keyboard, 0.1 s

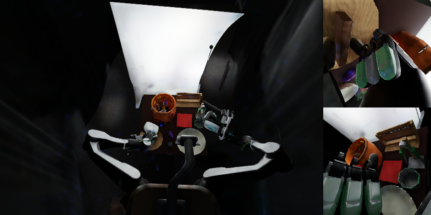R 289 1006 568, 18 63 76, 98 -15 -11, 94, tips 40 132 71, 42 10 78, 22 76 6, 35 73 -11, 48 73 -25. L -100 1231 487, 24 96 -12, 15 9 98, 24, tips 32 -95 72, 31 -45 75, 20 -73 13, 36 -71 1, 49 -73 -16. Camera 1256, -2 86 51, 100 2 0

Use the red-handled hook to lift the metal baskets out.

L> r2 w1 z7
